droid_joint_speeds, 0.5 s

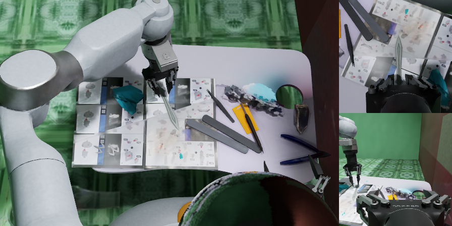R joints -131 78 34 133 9 6 -3, 296 -202 174, 95 15 -28, 15 -99 -2, 102. L joints -13 -72 75 -58 1 -29 70, 533 76 33, -16 -7 -99, -36 93 -1, 26. Camera -16 67 1170, 39 -1 -92, -1 -100 0

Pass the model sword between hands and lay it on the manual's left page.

[0.00, 0.00, 0.00, 0.00, 0.00, 0.00, 0.00, 0.00, 0.02, -0.04, 0.08, 0.05, 0.00, -0.01, -0.09, 0.75]
